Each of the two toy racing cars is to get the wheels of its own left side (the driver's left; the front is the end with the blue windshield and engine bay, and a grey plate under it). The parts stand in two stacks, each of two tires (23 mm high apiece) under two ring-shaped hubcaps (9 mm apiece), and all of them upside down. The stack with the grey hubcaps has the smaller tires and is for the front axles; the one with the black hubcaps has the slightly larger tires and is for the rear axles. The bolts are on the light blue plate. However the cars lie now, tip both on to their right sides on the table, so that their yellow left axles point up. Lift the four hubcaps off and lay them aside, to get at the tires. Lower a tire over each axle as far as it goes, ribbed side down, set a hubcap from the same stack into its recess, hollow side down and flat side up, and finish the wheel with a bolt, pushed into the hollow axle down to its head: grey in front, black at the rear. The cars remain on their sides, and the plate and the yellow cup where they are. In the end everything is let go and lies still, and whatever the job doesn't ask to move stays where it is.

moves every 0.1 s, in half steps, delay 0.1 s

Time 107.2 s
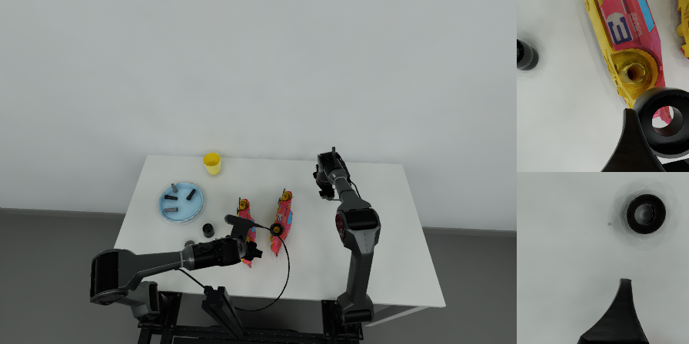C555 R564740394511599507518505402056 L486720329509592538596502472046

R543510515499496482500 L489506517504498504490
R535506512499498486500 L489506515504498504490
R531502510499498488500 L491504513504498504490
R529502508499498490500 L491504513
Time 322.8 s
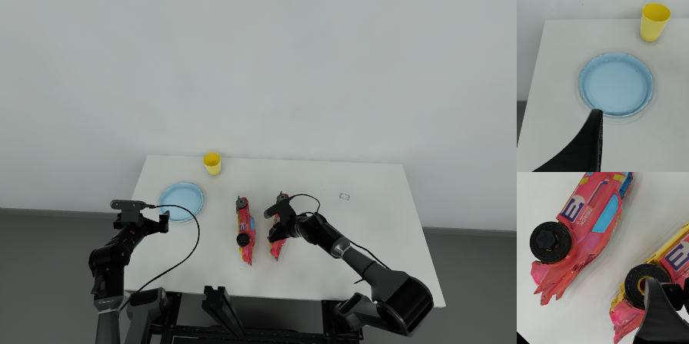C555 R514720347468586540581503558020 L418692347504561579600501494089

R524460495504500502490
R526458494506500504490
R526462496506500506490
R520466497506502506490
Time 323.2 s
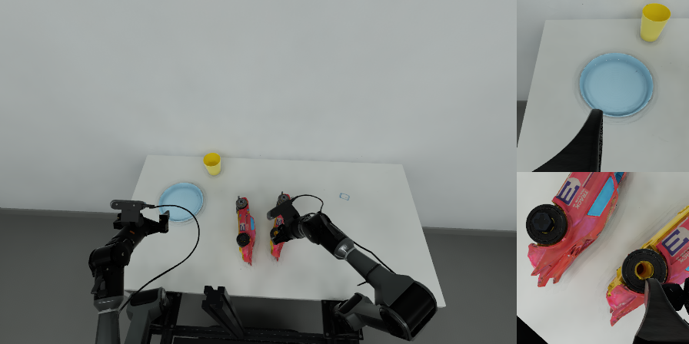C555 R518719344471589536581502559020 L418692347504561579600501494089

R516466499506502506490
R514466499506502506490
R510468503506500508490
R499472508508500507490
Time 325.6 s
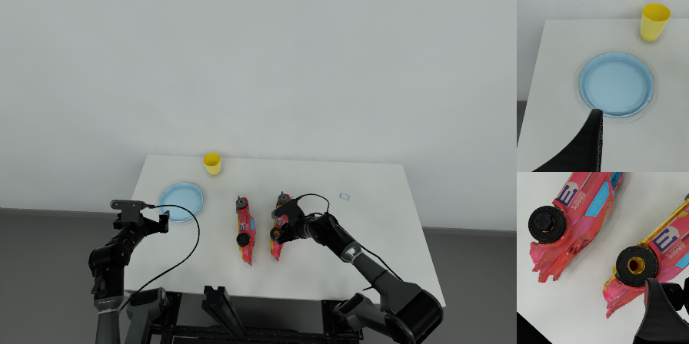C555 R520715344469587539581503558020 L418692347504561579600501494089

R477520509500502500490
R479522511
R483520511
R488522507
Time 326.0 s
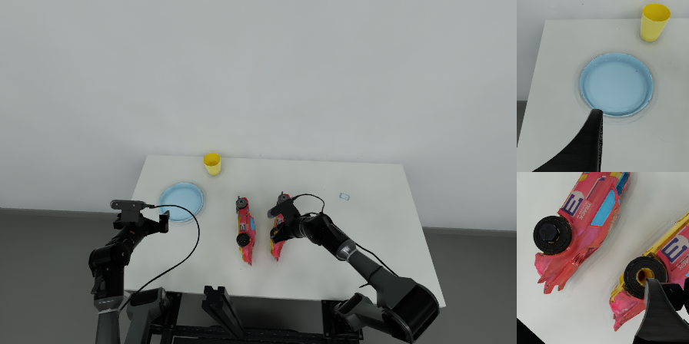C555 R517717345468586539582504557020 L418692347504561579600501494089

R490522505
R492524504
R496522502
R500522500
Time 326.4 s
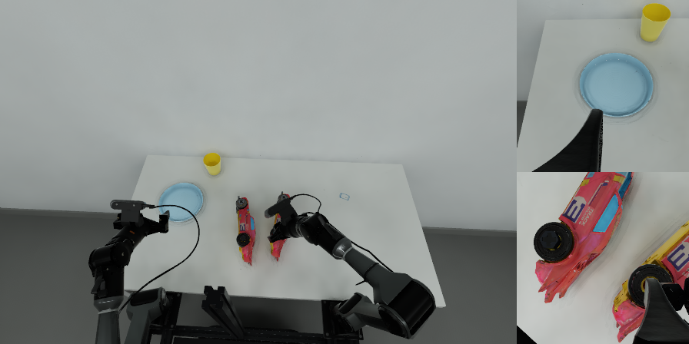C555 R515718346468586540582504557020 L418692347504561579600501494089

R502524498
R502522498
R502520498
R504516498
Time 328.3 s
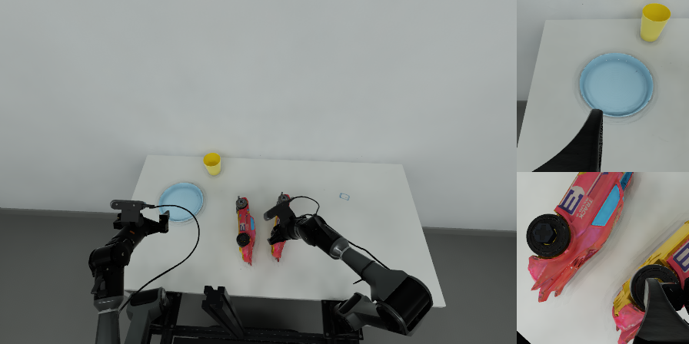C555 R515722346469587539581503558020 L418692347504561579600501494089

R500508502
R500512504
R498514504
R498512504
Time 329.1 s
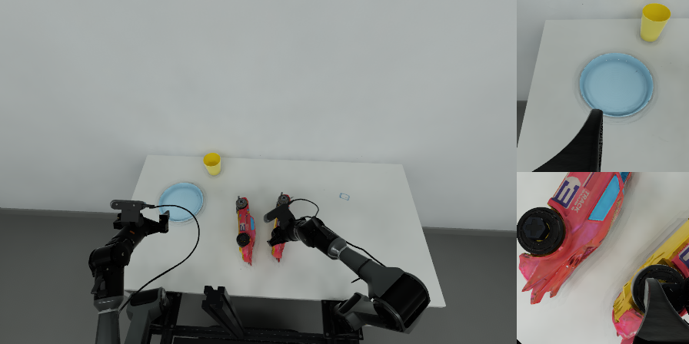C555 R515726346469587538581503558020 L418692347504561579600501494089

R496514502
R496516504
R498510504
R498510504
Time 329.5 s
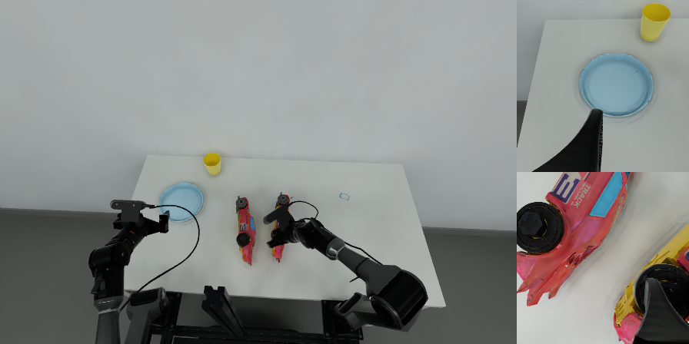C555 R514729346469587538581504558020 L418692347504561579600501494089

R498510504
R498512504
R498516502
R500518500
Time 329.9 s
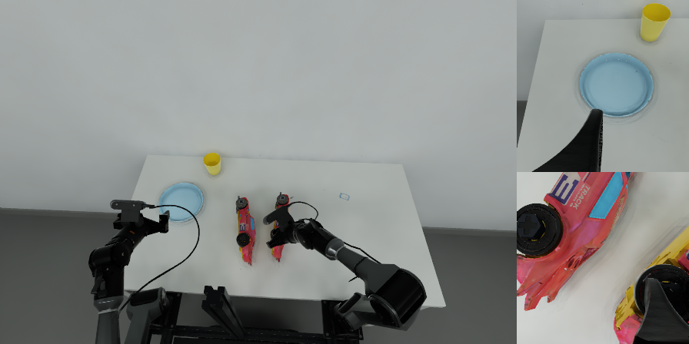C555 R514730346468586539581504558020 L418692347504561579600501494089

R500500500
R500500500500500500490
hold
hold
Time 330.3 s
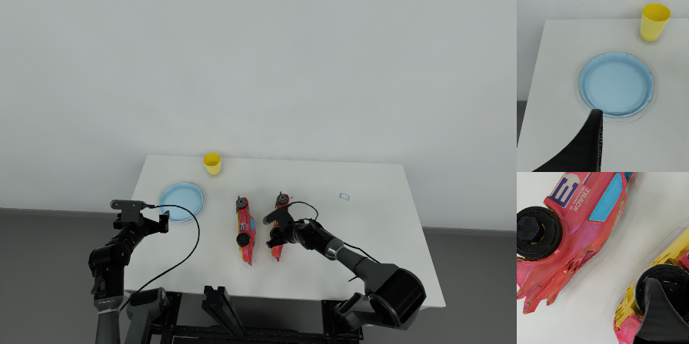C555 R514730347467586540581504558020 L418692347504561579600501494089

R500502498498500500514
R500502500498500500511
R500502498500500500507
hold
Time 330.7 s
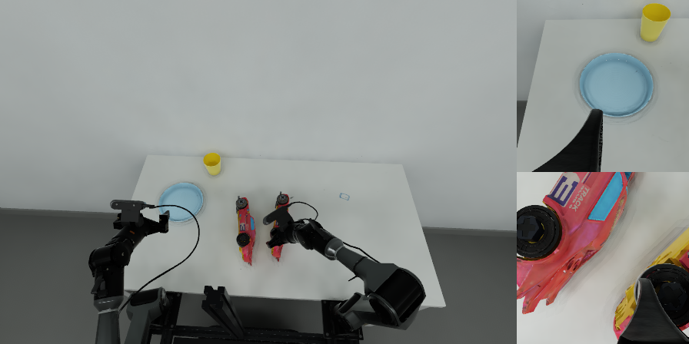C555 R514731346467586539581504558030 L418692347504561579600501494089

hold
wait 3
R504484500
R508468498
R528446494502500502540
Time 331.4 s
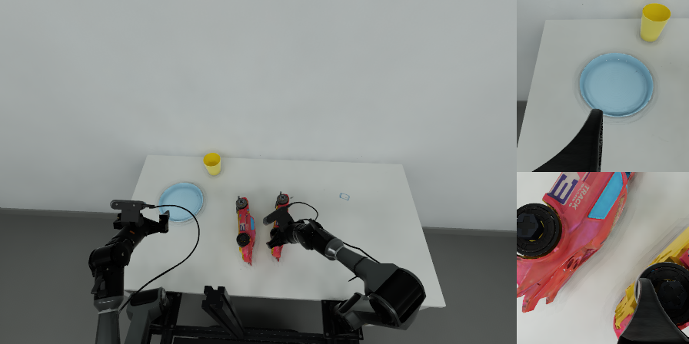C555 R514731346467586539581504558030 L418692347504561579600501494089

R546430497506500506540
R562430502510500507540
R568438504513498509526
R554456501510496507513
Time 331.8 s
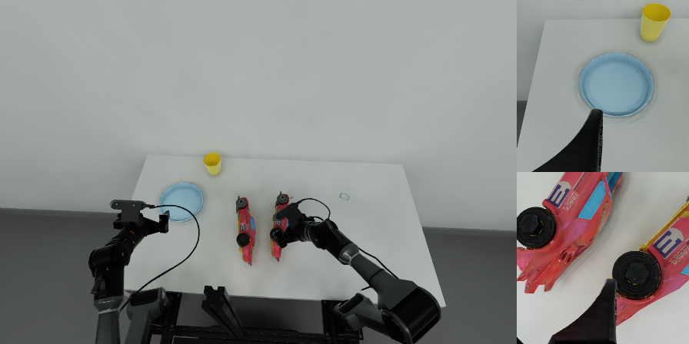C555 R521721346465583543581504558081 L418692347504561579600501494089

R558464496510496507500
R564462494513496509500
R548470495510496507500
R548468493513496509500
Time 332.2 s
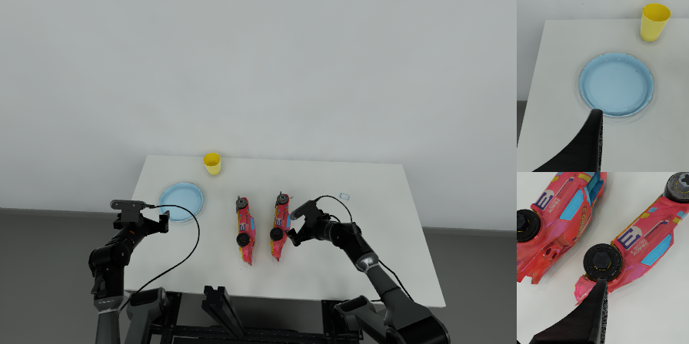C555 R532714346461579548581504559088 L418692347504561579600501494089

R556464493515498509500
R566460492519498511500
R560462492521496511500
R542470491517496509500
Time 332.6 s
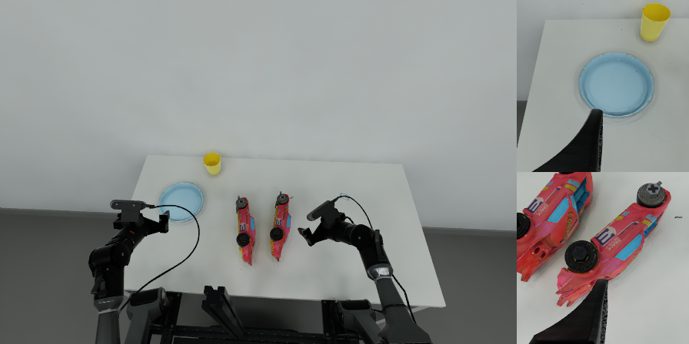C555 R541710346458573554581503558088 L418692347504561579600501494089

R532476492515494509500
R528478492512496507500
R524480495512496507500
R518482493510496507500
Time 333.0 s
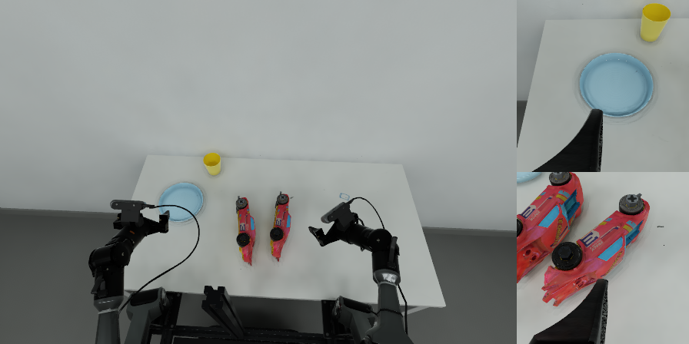C555 R549705345455566561581501559088 L418692347504561579600501494089

R514484495510496505500
R508486496506496506500
R506488496506496506500
R508488496506498506500
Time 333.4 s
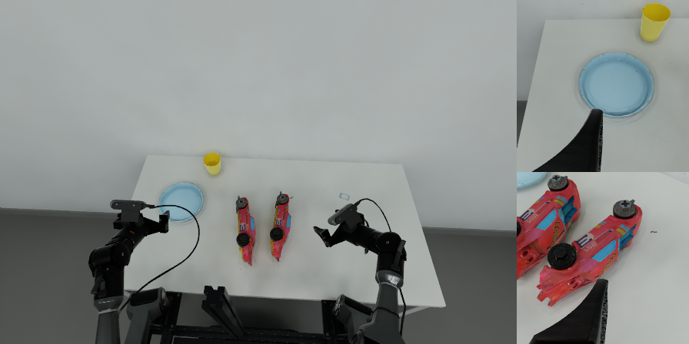C555 R552704345454562563581500559088 L418692347504561579600501494089

R510486497508498505500
R510488497508498505500
R504490498506496504500
R498492496
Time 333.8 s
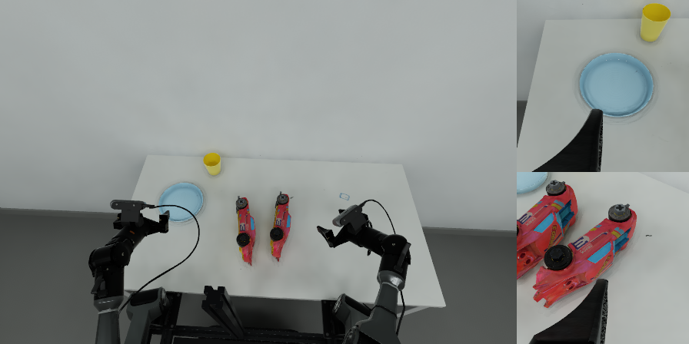C555 R555703345453559565581499559088 L418692347504561579600501494089

R496494498
R496494498
R496494498
R496494498
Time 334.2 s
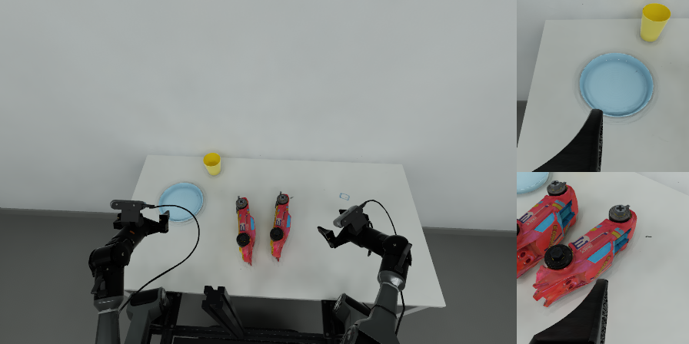C555 R555702344453559565580499559088 L418692347504561579600501494089

R496496500
R498496500
hold
hold
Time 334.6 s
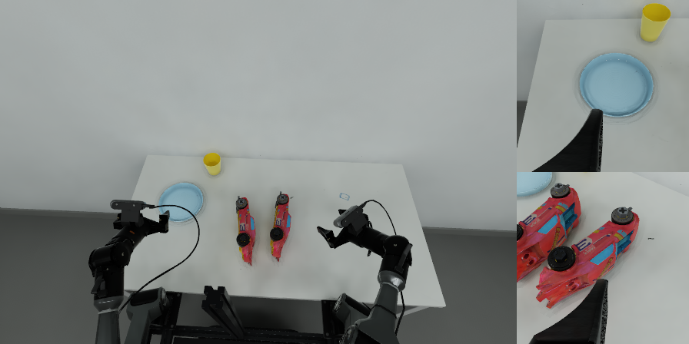C555 R554702344451558565580499560088 L418692347504561579600501494089

hold
hold
hold
hold
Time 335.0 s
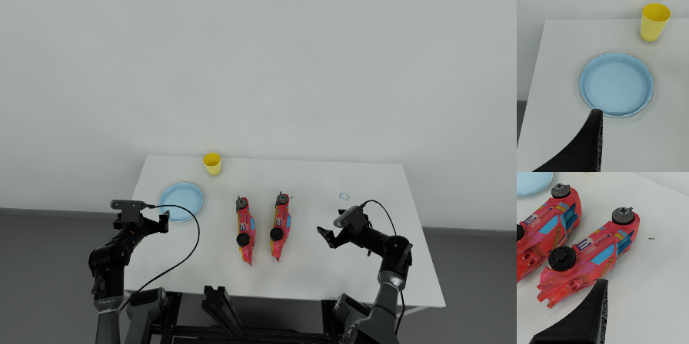C555 R554702344451558565580499560088 L418692347504561579600501494089

hold
hold
hold
hold
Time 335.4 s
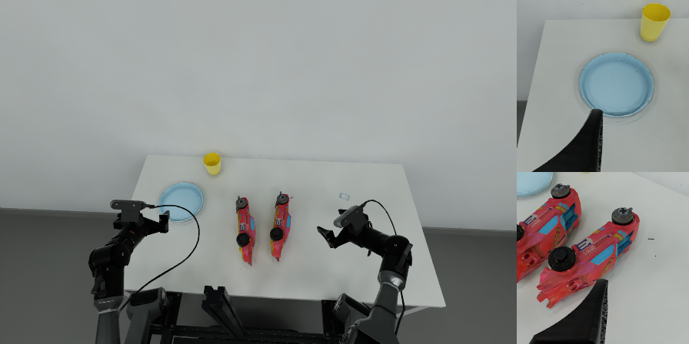C555 R554702344451558565580499560088 L418692347504561579600501494089

hold
hold
hold
hold
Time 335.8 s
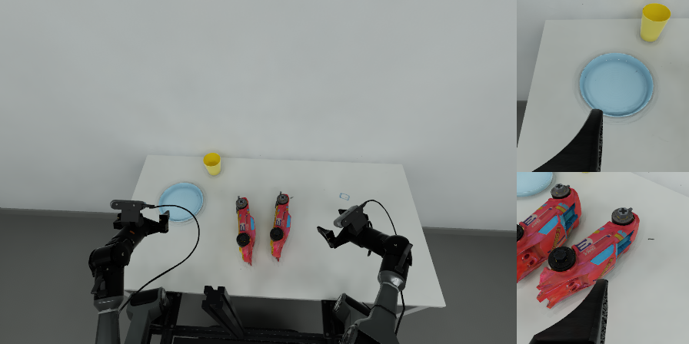C555 R554702344451558565580499560088 L418692347504561579600501494089

done
